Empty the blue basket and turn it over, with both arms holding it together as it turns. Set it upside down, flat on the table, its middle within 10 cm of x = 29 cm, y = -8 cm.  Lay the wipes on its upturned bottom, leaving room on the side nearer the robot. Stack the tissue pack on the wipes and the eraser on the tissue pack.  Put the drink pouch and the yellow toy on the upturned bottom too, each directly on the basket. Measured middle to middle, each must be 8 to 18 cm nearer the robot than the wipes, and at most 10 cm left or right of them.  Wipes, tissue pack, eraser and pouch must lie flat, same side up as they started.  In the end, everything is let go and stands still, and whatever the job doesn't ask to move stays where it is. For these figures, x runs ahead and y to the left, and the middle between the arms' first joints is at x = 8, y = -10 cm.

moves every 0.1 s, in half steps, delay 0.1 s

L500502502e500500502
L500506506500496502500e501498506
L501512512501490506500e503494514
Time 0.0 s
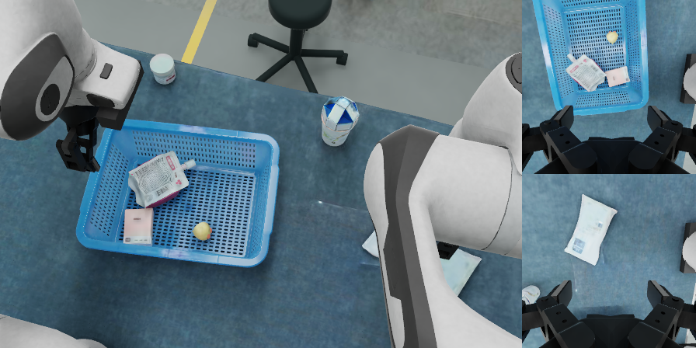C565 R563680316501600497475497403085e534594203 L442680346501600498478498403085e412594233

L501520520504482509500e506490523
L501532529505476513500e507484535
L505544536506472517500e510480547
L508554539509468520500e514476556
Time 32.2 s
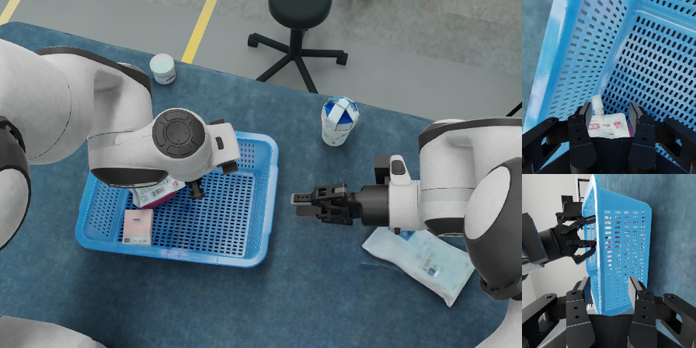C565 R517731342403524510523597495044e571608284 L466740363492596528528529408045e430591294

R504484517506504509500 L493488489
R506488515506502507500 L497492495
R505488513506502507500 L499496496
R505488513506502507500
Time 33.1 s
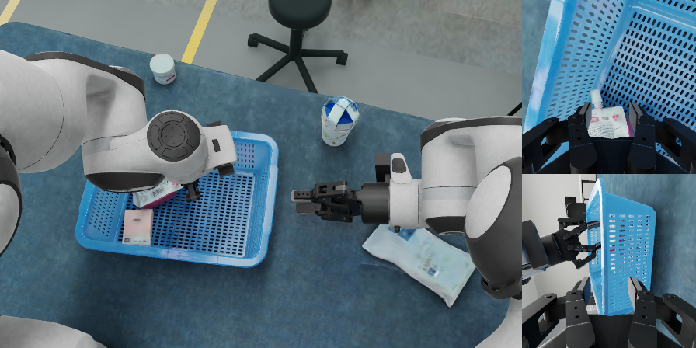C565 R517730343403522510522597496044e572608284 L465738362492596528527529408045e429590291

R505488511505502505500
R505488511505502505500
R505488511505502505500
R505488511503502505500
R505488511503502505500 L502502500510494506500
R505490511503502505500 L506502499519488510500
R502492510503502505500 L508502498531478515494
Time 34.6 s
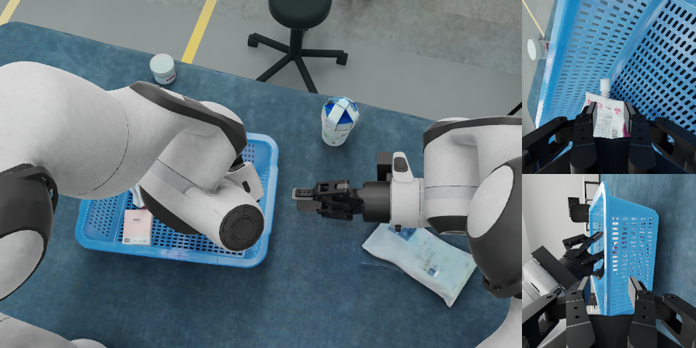C565 R518729344403521511521598497044e572609284 L465739359463573558535568436032e438592292

R501496506 L511520534522496505500
R501496506 L512516530517498502500
R501496506 L515508527515498500500
R501496504 L515504525512498499500
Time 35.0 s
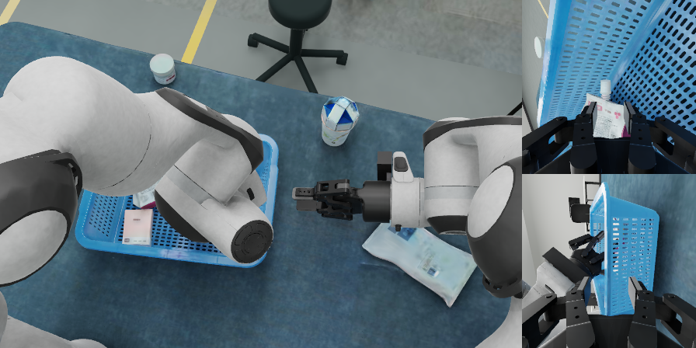C565 R518729344403520511520598497044e572609284 L465742360460569560534572440032e441594297

L516500523512500499500
L516500521512500499500
L515500519512500499500
L515500519512500499500
L515502519512500499500
L515502519512500499500
L515502519512500497500
L515502519512500497500
L515502519512500497500
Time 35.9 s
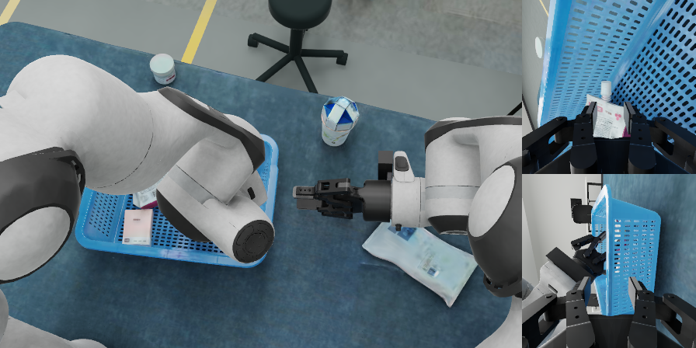C565 R518729344403519511519598498044e573609284 L465741361460569561534573440032e441595297

L515502519512500499500
L515502519512500499500
L512502515510500498500
L510502514508498498500
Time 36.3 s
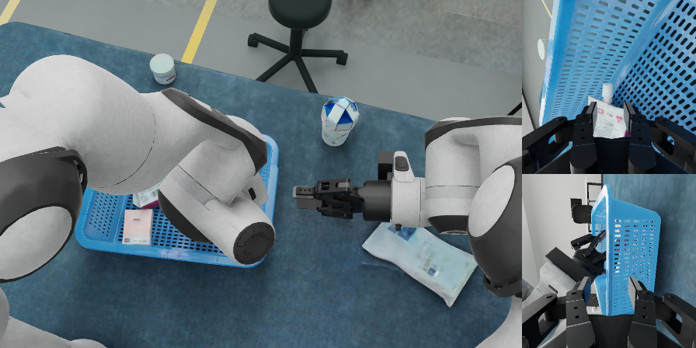C565 R518729344403519511519598498044e573609284 L466741361461568562534574441032e441595298

L508502515508498498500
L508502515508498498500
L508502515506498499500
L508502515506498499500
L508502515506498499500
L507502513506498499500
L507502513506498499500
L505502511506498499500
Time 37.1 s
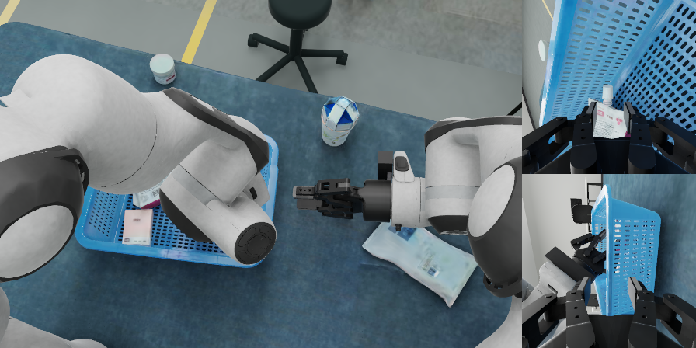C565 R518729344403519511519598498044e573609284 L466741362461568562534574442032e441595298

L504502509
L504502509
L504502509
L498508517506506500500
L492516527506514500500
L489522530504512499500
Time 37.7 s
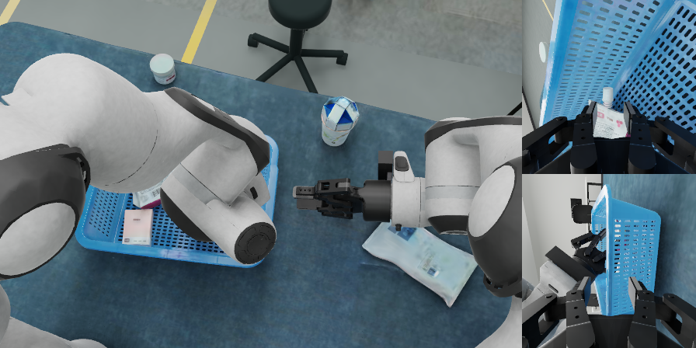C565 R518729344403519511519598498044e573609284 L466742363462567564532575442032e442596299

L484528527502508500500
L488530526
L490528527
L493528529
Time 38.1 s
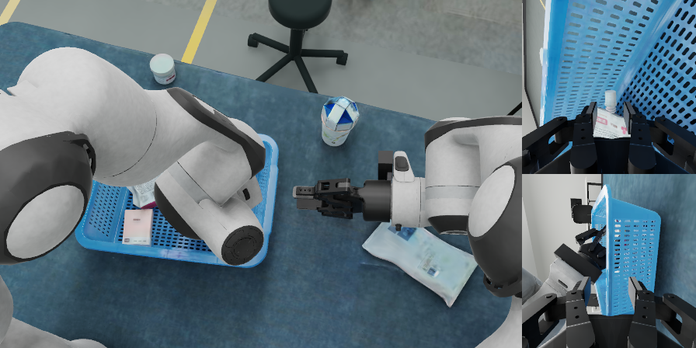C565 R518729344403519511519598498044e573609284 L464745366464566566529575441032e442597302

L495526528
L494524526
L496522524
L498518517
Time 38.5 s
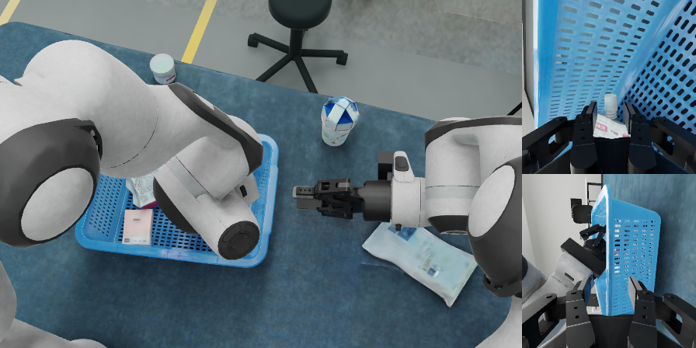C565 R518729344403519511519598498044e573609284 L462747369464566566529575441032e442599305

L500512515
L502508510
L502506510
L502506510
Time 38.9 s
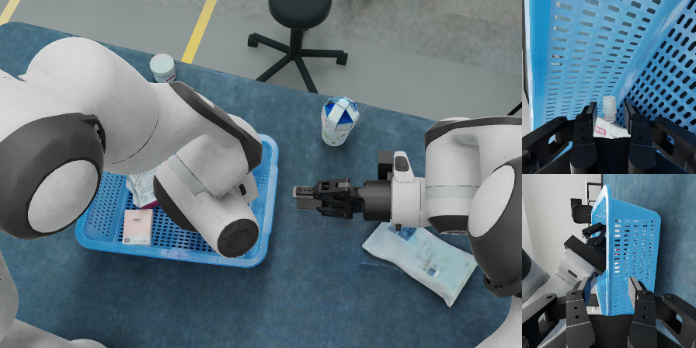C565 R518729344403519511519598498044e573609284 L462748369464566566529575441032e442600307

L502506510
L502506510
L502506508
L501506510503498495488
L500506508501498496488
L498508509501500498471
L498508509501500498479
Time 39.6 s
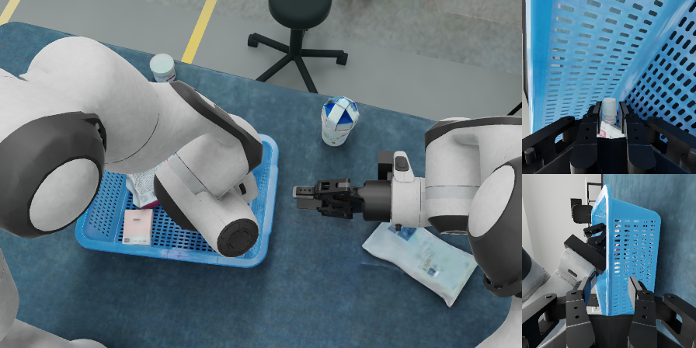C565 R518729344403519511519598498044e573609284 L463748370465566567530575441017e443600307

L498506509501500498481
L498506509501498498485
L497476505501498498485
L497446503501498498486
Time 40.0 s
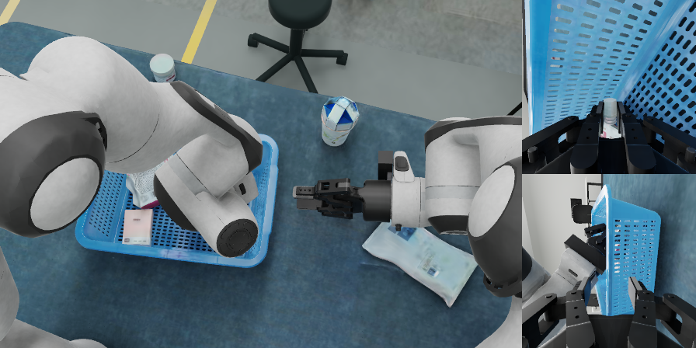C565 R518729344403519511519598498044e573609284 L463749370465566567530575441014e442599306

L496402501
L495362495
L491332490
L488360486
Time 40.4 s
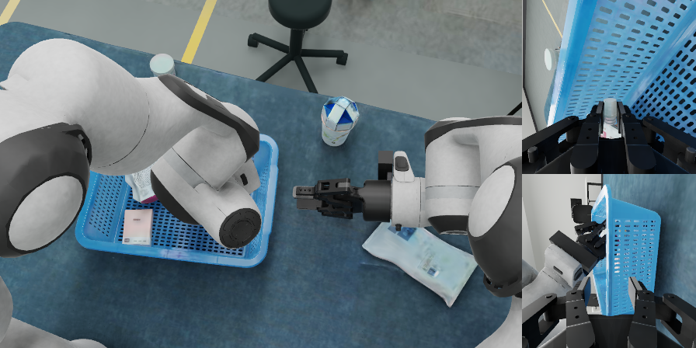C565 R518729344403519511519598498044e573609284 L464737372464566566532575442014e439595297

L483358484
L458380504495496497490
L437392528490488494490
L424422552487484491490
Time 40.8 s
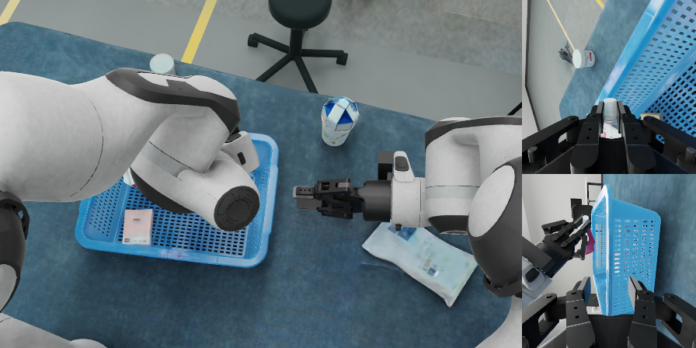C565 R518729344403519511519598498044e573609284 L461720373463567565534575443014e432589282

L419450564487482491490
L426476568487482489490
L437492570485482489490
L446500573485484489490
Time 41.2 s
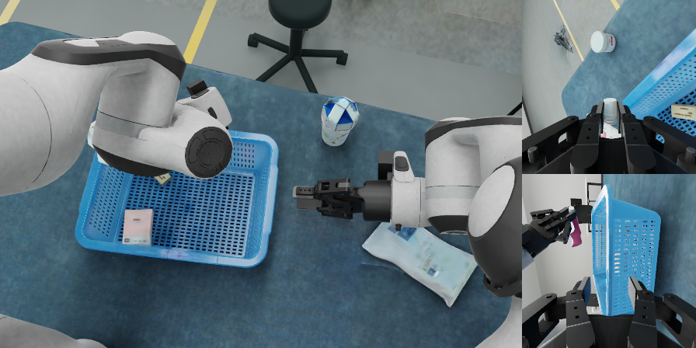C565 R518729344403519511519598498044e573609284 L448713383459571557544570444014e428588279

L449504577485484489490
L450506581484484487490
L449506583484484487490
L449506585486484487490
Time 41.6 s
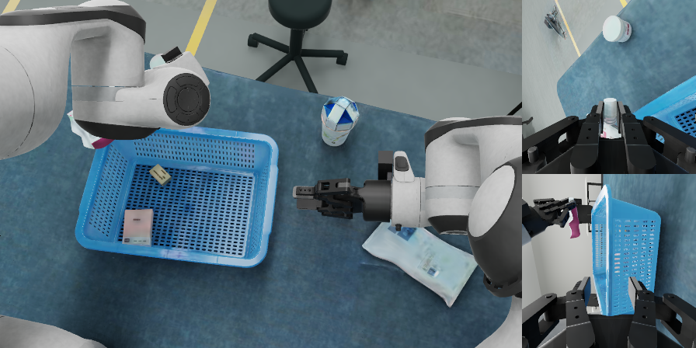C565 R518729345403519511519598498044e573609284 L438713393457576548553565445014e427589286

L450506587486484487490
L450506587486484487490
L450508587486484487490
L455528582489486488490
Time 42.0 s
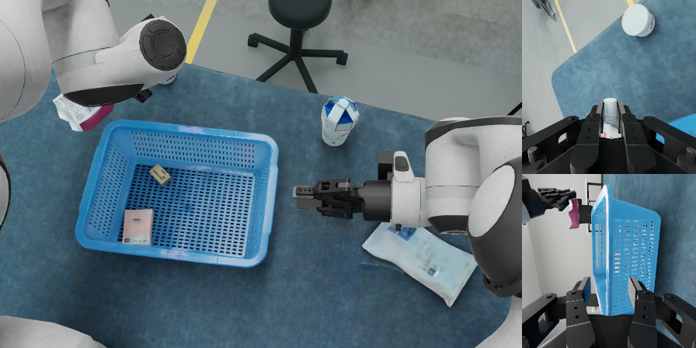C565 R518729344403519511519598498044e573609284 L429714403456581538562558448014e426591294

L459548576491488490490
L468562568491490490490
L484576551494496491490
L497578538496500493490
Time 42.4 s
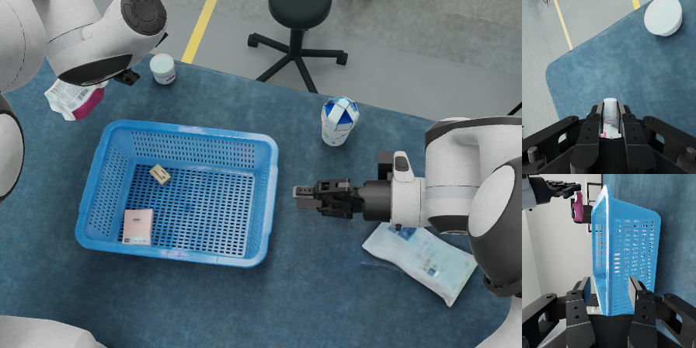C565 R518729344403519511519598498044e573609284 L421721411456584531568554450014e425596304

L505572528
L508558523
L508542523
L507530521
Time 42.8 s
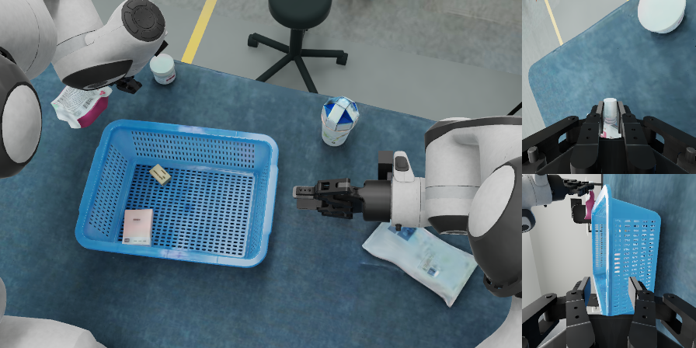C565 R518729345403519511519598498044e573609284 L421733412457586529568551448014e425600312

L507520521
L507516519
L509512518
L508512516
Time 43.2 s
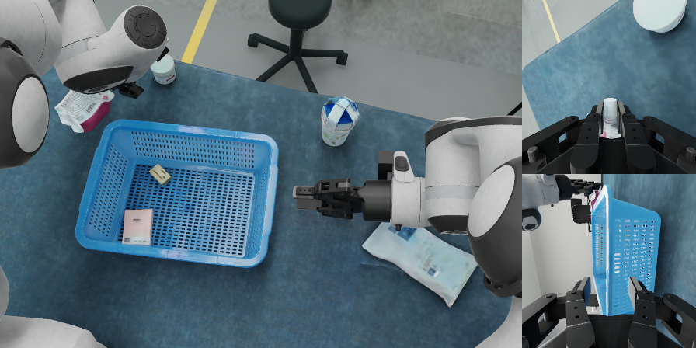C565 R518729345403519511519598498044e573609284 L421737413458586529569551448014e425603316

L510512516
L510512516
L510508516
L508502516
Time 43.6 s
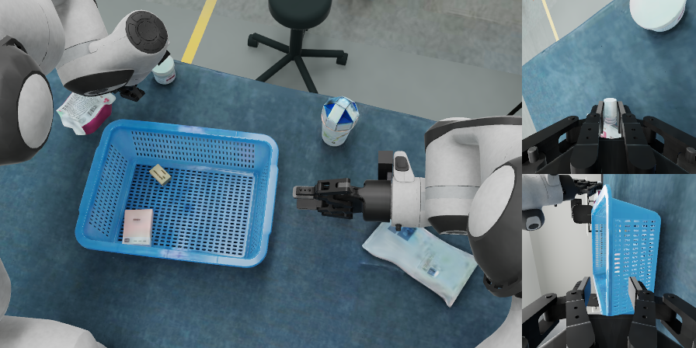C565 R518729345403519511519598498044e573609284 L421739413458586529569551448014e425604317

L508496516
L508494516
L508492515
L510492514
L510492514
L510492514
L510492514
L508494515
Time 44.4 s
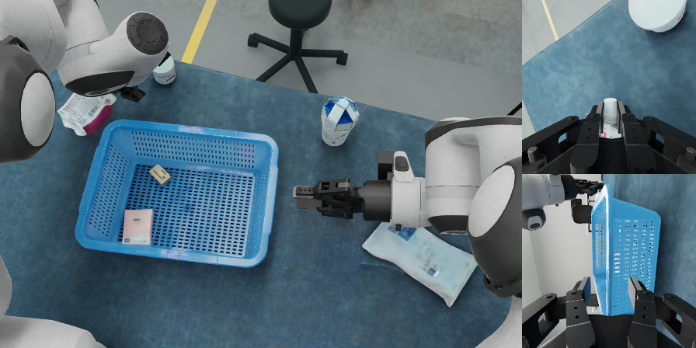C565 R518729345403519511519598498044e573609284 L421740413458586529569551449014e426604318

L507494511
L504496507
L503498505
L501498504
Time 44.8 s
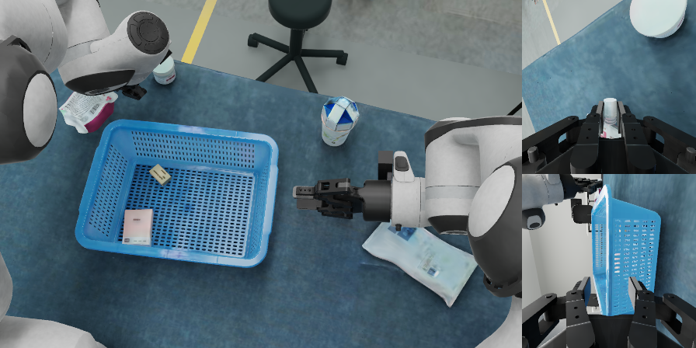C565 R518729345403519511519598498044e573609284 L422739415458586531569552449014e426604318

L501498504
L501498504
L503498503
L503498503
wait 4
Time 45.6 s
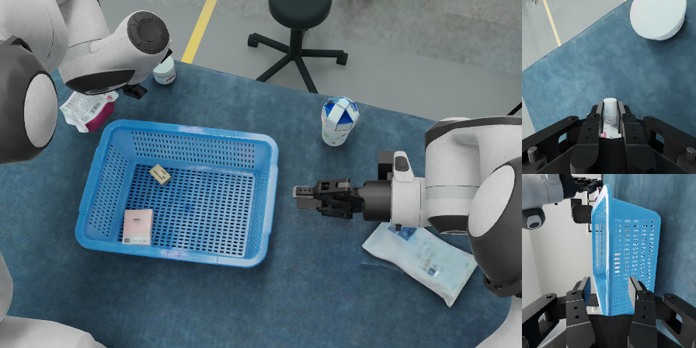C565 R518729344403519511519598498044e573609284 L422739415458585531569552449014e426605318

hold
L500528500
L500554500
L500566500
L500568502
L501552504
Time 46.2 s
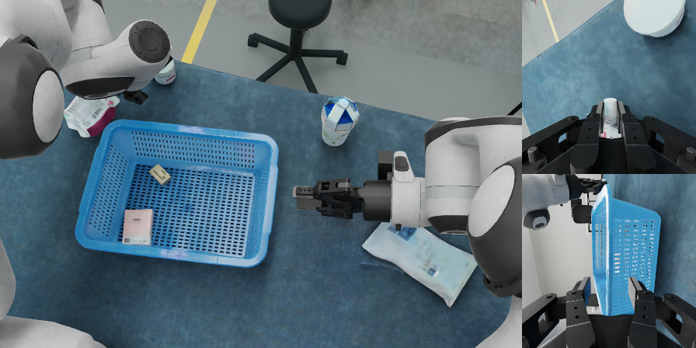C565 R518729344403519511519598498044e573609284 L422746414458585531569552449014e427607321

L502534508
L502516508500500500526
L502504508500500502526
L501500506500500502525
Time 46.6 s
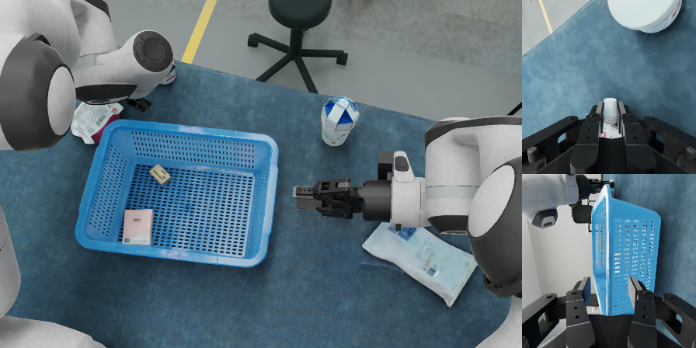C565 R518729344403519511519598498044e573609284 L422750415458586531569552449023e428610324

L500500502500500500517
L498502500500498500509
hold
hold
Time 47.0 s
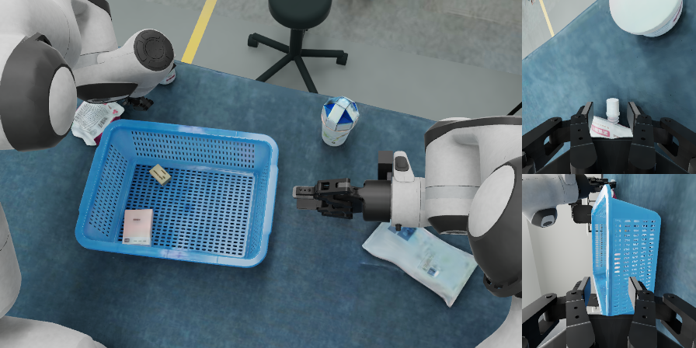C565 R518729344403519511519598498044e573609284 L422750415458585531569552449040e428610324

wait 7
L512472491
L526444479
L531412469501490496500
L530386455500482492500
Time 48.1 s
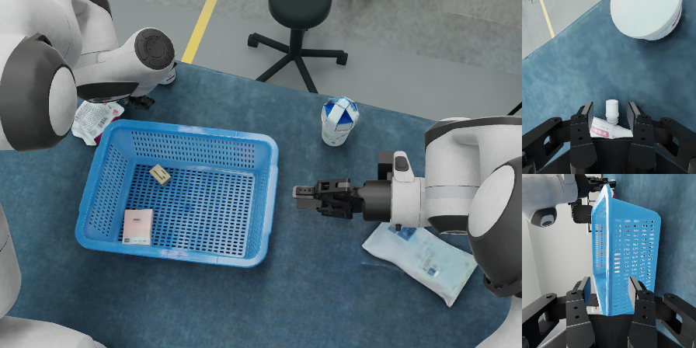C565 R518729344403519511519598498044e573609284 L425747416459586531571551452040e428608322

L515372445499472488500
L501368438498464484500
L493378432499460482500
L492388426499460480500
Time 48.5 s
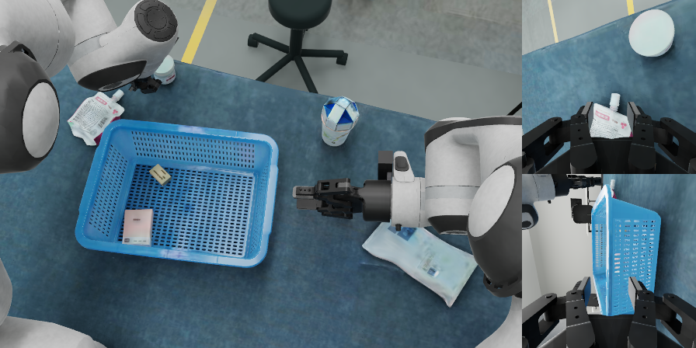C565 R518729344403519511519598498044e573609284 L428731413462589527583545468040e427601312

L498408418498458478500
L504426410497458478500
L512446402497458478500
L519460396498458478500
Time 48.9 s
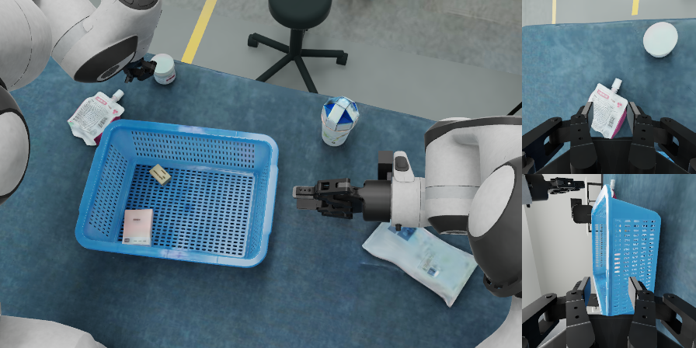C565 R518729344403519511519598498044e573609284 L429719406468593520593534488040e426594301

L524474391500456477506
L526482384500454477506
L530488381500452475507
L532488381500452475500
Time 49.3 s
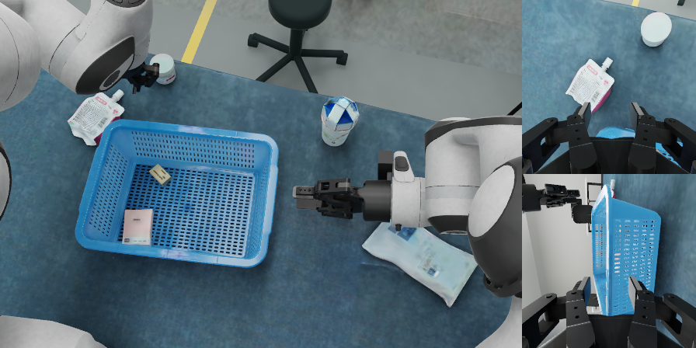C565 R518729344403519511519598498044e573609284 L434717394476596515597522511047e425590292

L534488382502452477500
L535488384504454476500
L537490385506454476504
L538492387508454473500
